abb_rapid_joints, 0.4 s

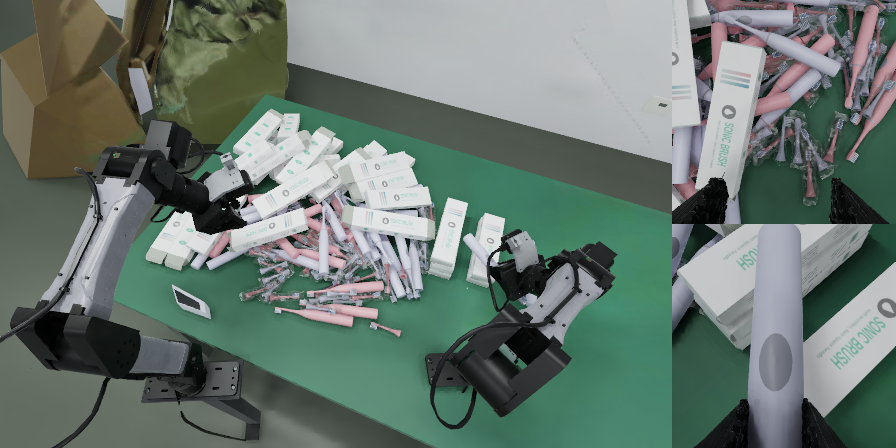R joints -53 57 40 -62 -41 -74, 188 -379 137, 61 28 -74, 41 -91 -1, 24. L joints -10 79 88 -79 29 54, 262 185 280, 21 -53 -82, -93 -36 -1, 50. Camera -173 4 884, 56 -2 -83, -4 -100 0
T_ROB_R: MoveAbsJ [-53.4,57.5,39.8,-62.0,-40.7,-74.2], vmax, fine, tool0;
T_ROB_R: g_MoveTo 23.9;
T_ROB_L: MoveAbsJ [-9.5,79.2,88.1,-78.7,29.2,53.7], vmax, fine, tool0;
T_ROB_L: g_MoveTo 49.5;

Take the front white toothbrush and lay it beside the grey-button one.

T_ROB_R: MoveAbsJ [-68.2,76.0,45.4,-44.6,-43.3,-68.5], vmax, fine, tool0;
T_ROB_R: g_MoveTo 0.0;
T_ROB_L: MoveAbsJ [-8.7,77.7,86.7,-79.9,26.5,51.2], vmax, fine, tool0;
T_ROB_L: g_MoveTo 50.2;
